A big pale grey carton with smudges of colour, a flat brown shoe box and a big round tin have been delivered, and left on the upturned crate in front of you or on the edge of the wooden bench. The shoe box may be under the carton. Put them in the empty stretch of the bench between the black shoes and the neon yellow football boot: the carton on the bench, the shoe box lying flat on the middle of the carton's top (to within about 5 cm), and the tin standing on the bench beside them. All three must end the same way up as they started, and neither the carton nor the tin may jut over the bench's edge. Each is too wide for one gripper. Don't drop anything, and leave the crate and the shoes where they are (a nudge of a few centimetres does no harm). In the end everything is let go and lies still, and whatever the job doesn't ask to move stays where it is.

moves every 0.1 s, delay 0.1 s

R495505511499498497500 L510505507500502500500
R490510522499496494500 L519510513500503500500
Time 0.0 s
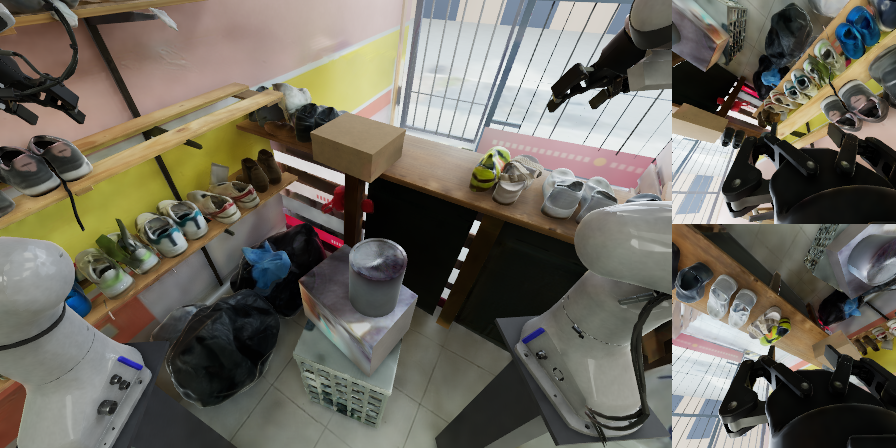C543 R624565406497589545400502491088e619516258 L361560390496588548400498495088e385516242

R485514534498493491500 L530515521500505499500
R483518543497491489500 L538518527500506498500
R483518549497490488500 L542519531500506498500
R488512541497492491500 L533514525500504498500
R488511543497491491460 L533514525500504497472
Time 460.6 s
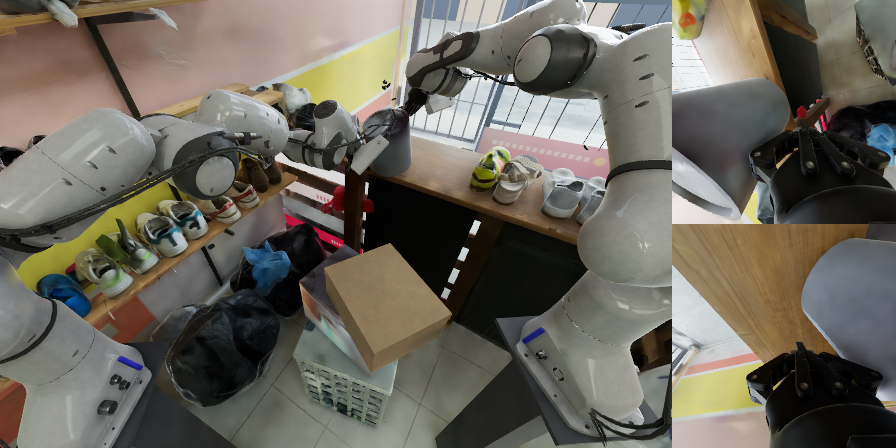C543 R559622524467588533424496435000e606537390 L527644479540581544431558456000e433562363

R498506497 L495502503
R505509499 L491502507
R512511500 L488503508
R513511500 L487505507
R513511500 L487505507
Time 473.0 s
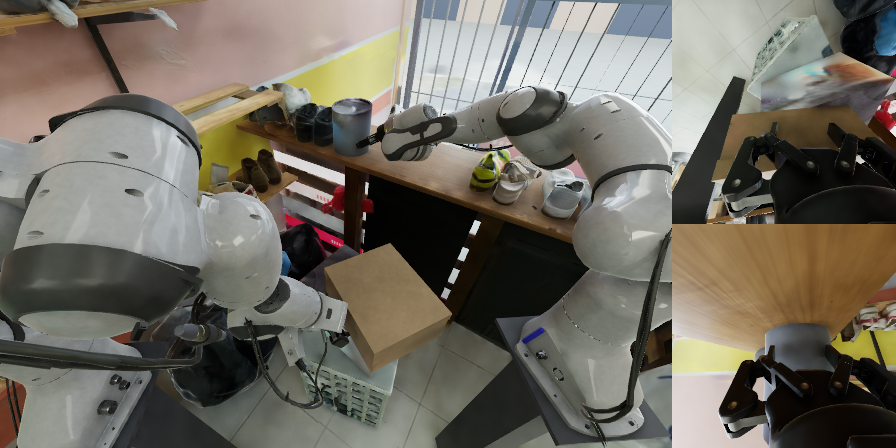C543 R525645527446560559425497434089e610571398 L500686350535588532454486588088e455538299

R511502506501499497500
R511501506
R511501506
R511501506
R510501505
R506501504
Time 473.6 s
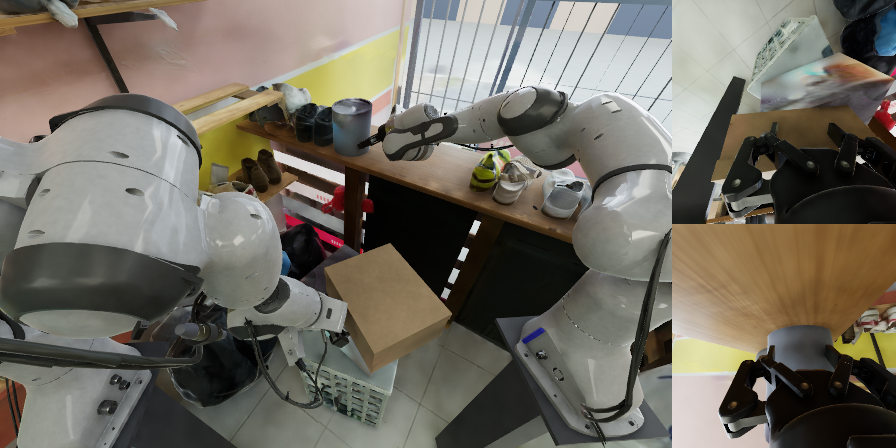C543 R528646528447561559425499433089e610571399 L500686350535588532454486588088e455538299

R502501502
hold
R497499499
R497499499
R497498500
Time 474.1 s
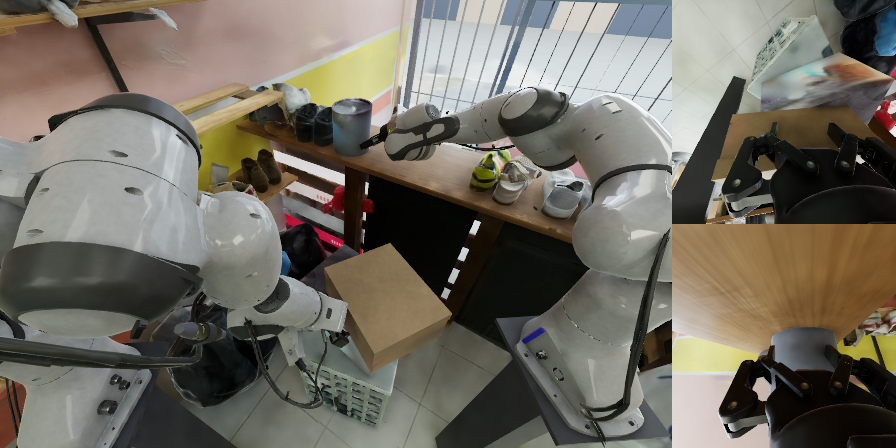C543 R529646529448562559426500433089e611572399 L500686350535588532454486588088e455538299

R498499500
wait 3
R508495491
R516490482
R517488476499500496500
R518489472498499491500
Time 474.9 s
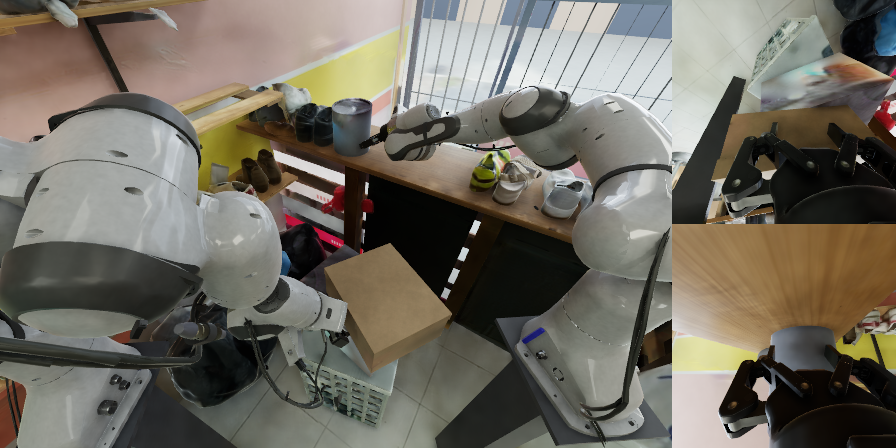C543 R529646528447561559426500433089e612571399 L500686350535588532454486588088e455538299

R518488464496499484500
R519486457495499478500
R521485451493499475500
R526484447491500473500
R532483444490500474500
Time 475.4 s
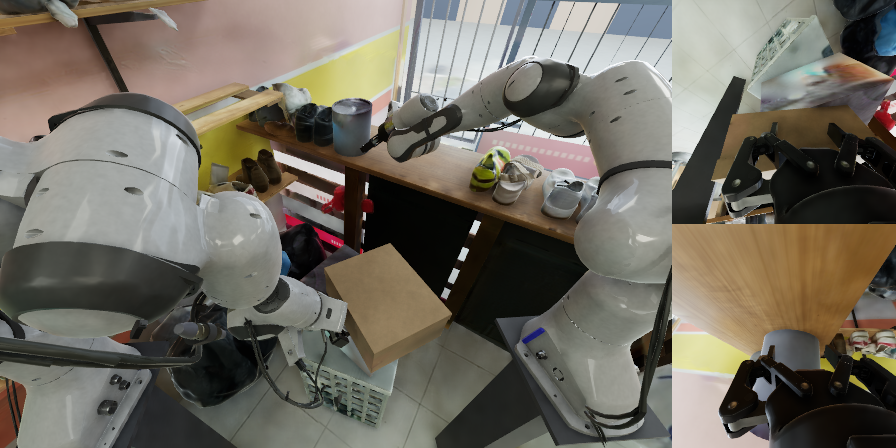C543 R529643518457572555432514428089e608553396 L500686350535588532454486588088e455538299

R537483441490500475500
R536487451492501481500
R537489450492500483500
R537491448491498484500
R535492450491498485500
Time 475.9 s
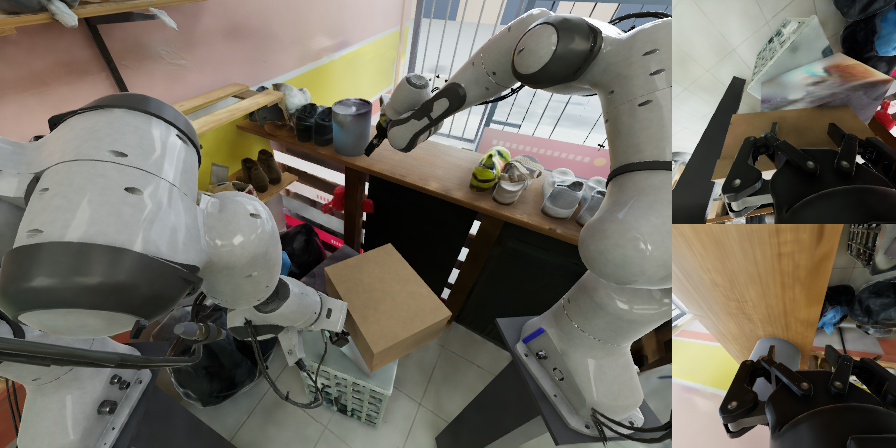C543 R533639502475586545441523423089e602533387 L500686350535588532454486588088e455538299

R533491447491496486500
R531491444491494487500
R530491440490493488500
R527492452492495491500
R529493452492494494500
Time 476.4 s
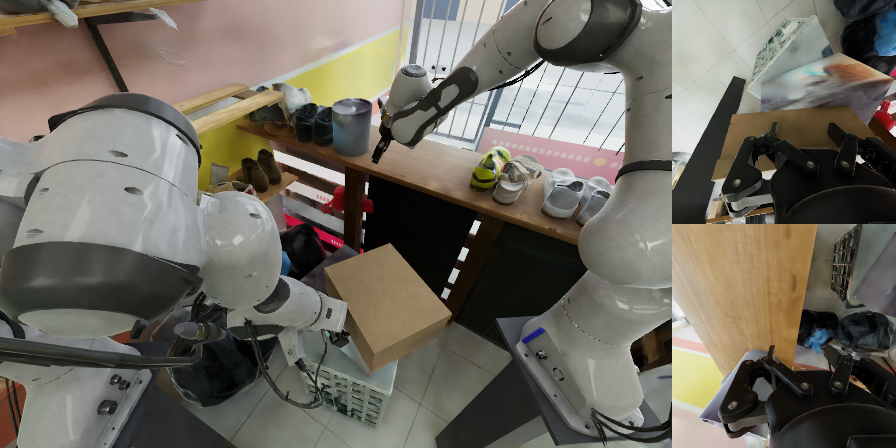C543 R538638487486593534452523416089e603522381 L500686350535588532454486588088e455538299

R530495450491493495500
R531497444490492496500
R527497453492495497500
R527498451492494498500
R527500448492493499500
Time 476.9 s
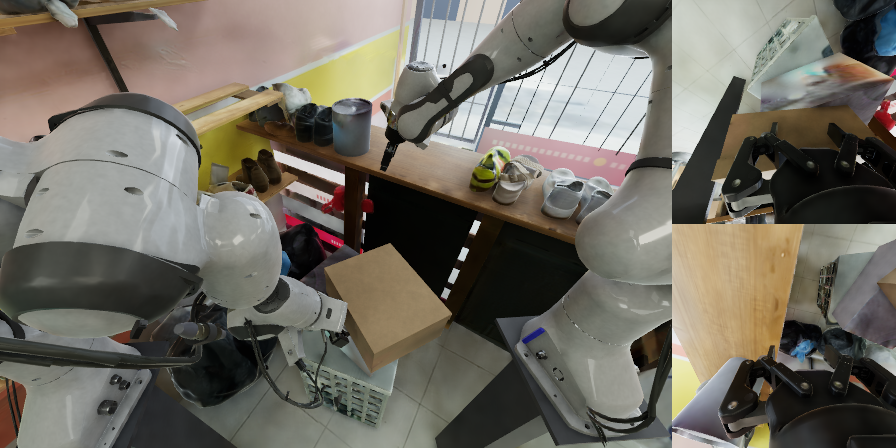C543 R542637474487596525462518409089e607516376 L500686350535588532454486588088e455538299

R528502443491491500500
R526501454493494500500
R527503453493494500500
R527505451493493502500
R527508446492491503500
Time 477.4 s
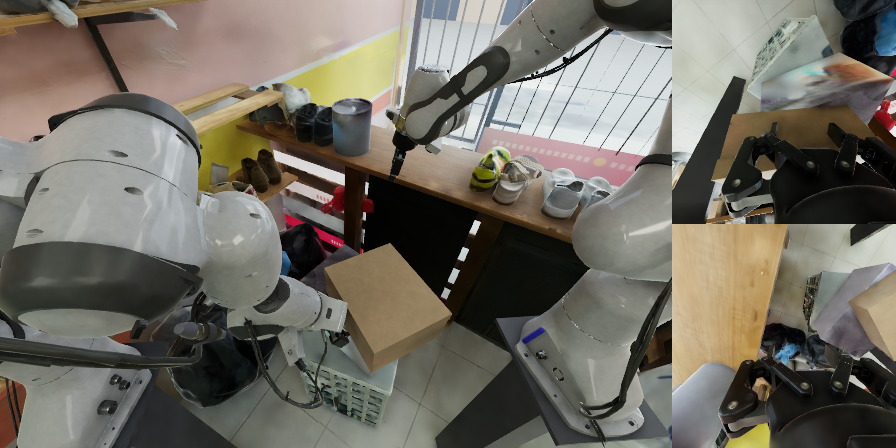C543 R546639459484598513474509404089e613511372 L500686350535588532454486588088e455538299

R525506456494493502500
R525508457495493503500
R524511455496492505500
R524514450496491506500
R522512460497494505500
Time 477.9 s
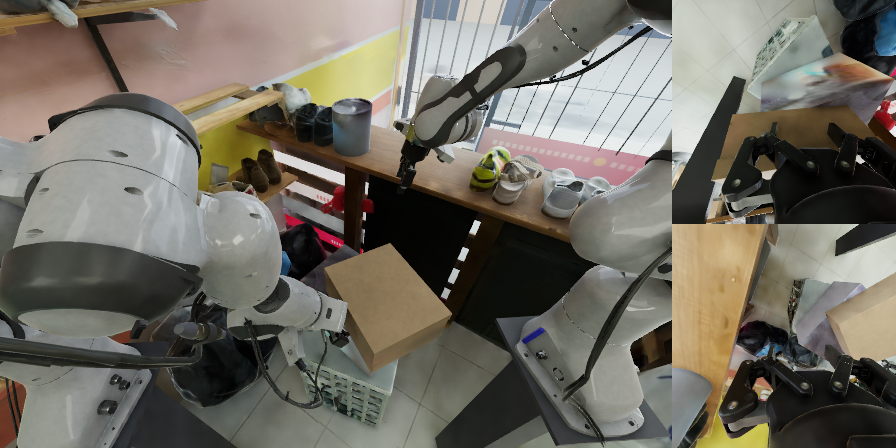C543 R550643444478597502489500401089e619509369 L500686350535588532454486588088e455538299

R522515461498494506500
R520517459498492507500
R519522455498491509500
R516519464499494507500
R515522464499494508500
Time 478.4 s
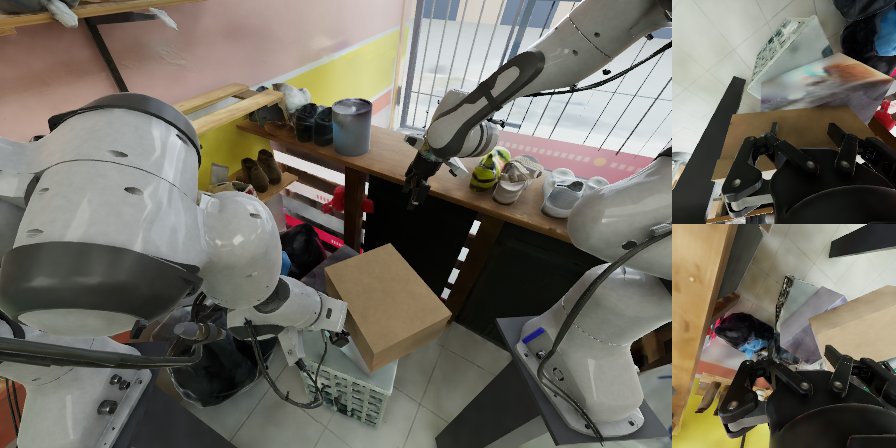C543 R554649430471595495503495400089e627509368 L500686350535588532454486588088e455538299

R513524462499493509500
R513527457499491511500
R511522466500494509500
R511524466501494509500
R510526464502493509500
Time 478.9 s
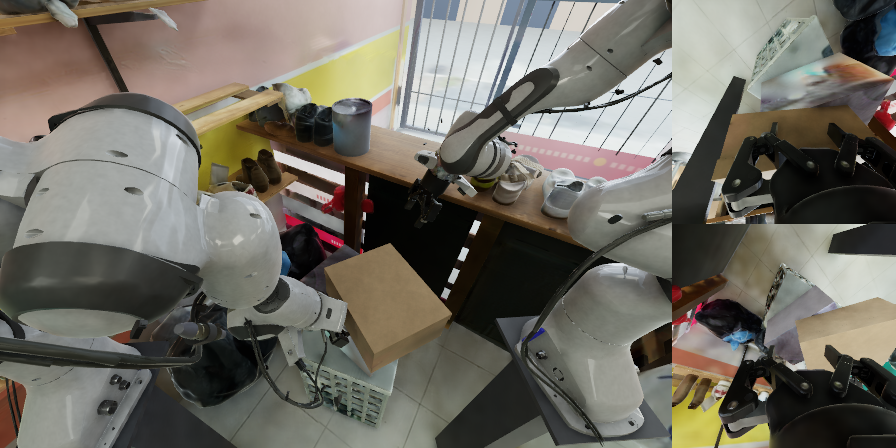C543 R557657419462592489516495401089e636513371 L500686350535588532454486588088e455538299

R510530459502491510500
R510525466502494508500
R510527466503494508500
R510529464504493509500
R511533460505492509500
